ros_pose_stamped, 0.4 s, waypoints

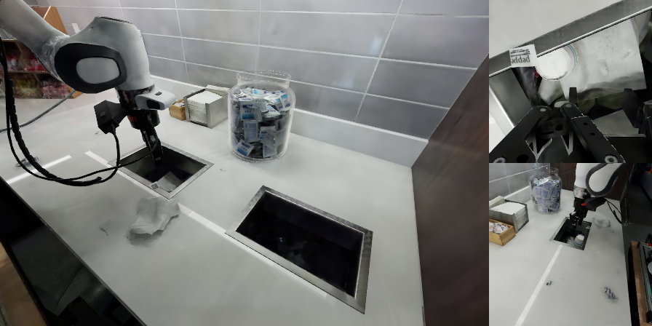R 491 -78 37, 0 -1 -100, 36 93 -1, 50. Camera 231 -575 399, 67 44 -60, 57 -82 3
pose: {position: {x: 0.4906, y: -0.0782, z: 0.0367}, orientation: {x: 0.184, y: 0.983, z: -0.004, w: 0.000}}
gripper: {position: 0.0503}

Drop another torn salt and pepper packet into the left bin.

pose: {position: {x: 0.4293, y: -0.1428, z: 0.0274}, orientation: {x: 0.122, y: 0.992, z: 0.001, w: 0.001}}
gripper: {position: 0.0496}
